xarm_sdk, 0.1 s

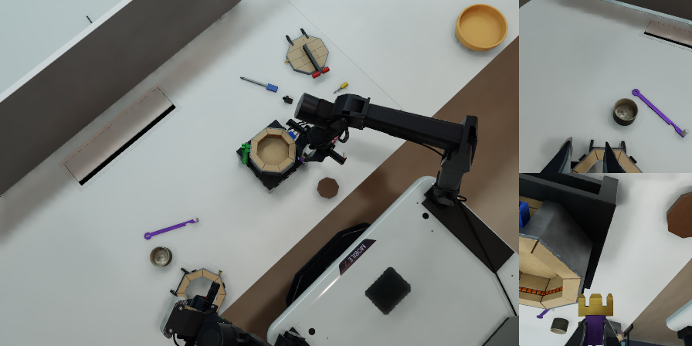R 335 -55 164, 3 43 -90, -98 -17 -11, 13. L 274 414 245, 79 34 -50, 39 -92 0, 24. Camera 204 200 1200, 17 -13 -98, -69 -73 -2
right.set_servo_cartesian([335.1, -54.5, 163.8, -173.2, 24.3, -77.3])
right.set_gripper_position(126)
left.set_servo_cartesian([274.5, 414.1, 244.7, -179.8, -59.9, 23.1])
left.set_gripper_position(233)

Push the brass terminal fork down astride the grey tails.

right.set_servo_cartesian([357.1, -66.5, 172.0, -172.4, 35.7, -79.0])
right.set_gripper_position(0)
left.set_servo_cartesian([274.5, 414.0, 244.5, -179.9, -59.8, 23.1])
left.set_gripper_position(235)
